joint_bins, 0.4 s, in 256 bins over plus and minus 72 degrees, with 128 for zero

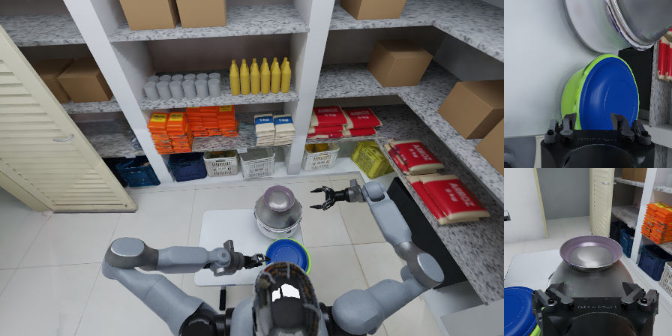R joints -2 26 -30 74 52 -12 -74, 548 -255 295, 23 86 -45, 97 -26 -1, 92. L joints 135 35 -64 -133 -162 -3 -10, 301 0 135, 19 -68 -71, 11 -70 70, 56. Camera -92 57 1283, 66 -1 -75, -5 -100 -3

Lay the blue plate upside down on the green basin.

128 128 128 128 128 128 128 230 124 117 126 126 130 136 121 140
